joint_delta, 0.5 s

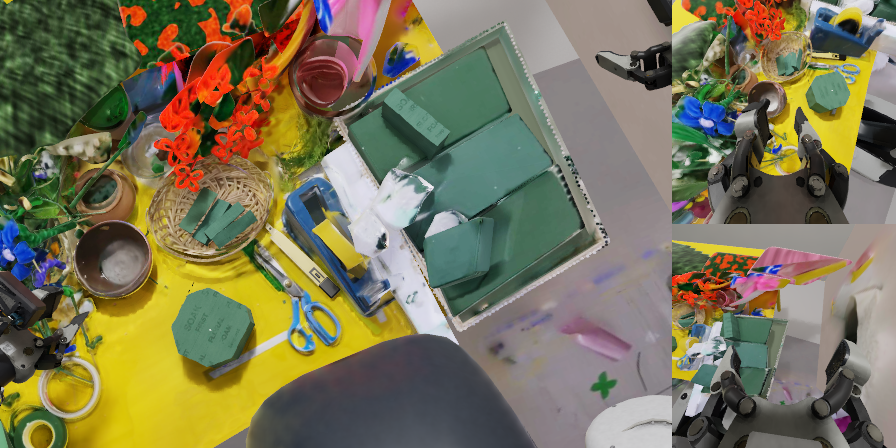R joints -56 30 47 -110 14 -15 11, 447 -473 383, 81 21 -55, 27 -96 3, 121. L joints 7 -5 16 -100 34 -36 5, 394 298 206, 40 -70 -59, -87 -50 1, 30. Camera 180 4 1281, 18 -7 -98, -35 -94 0

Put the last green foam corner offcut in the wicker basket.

L498499498499500499505501
